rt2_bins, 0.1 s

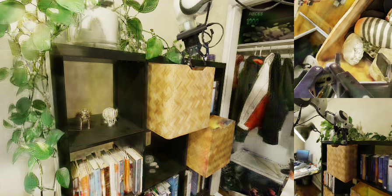R 530 10 680, -23 -26 -94, 79 51 -34, 63. Camera 78 695 646, 77 -61 -18, -61 -79 3

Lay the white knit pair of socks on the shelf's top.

0 128 128 128 128 128 129 75
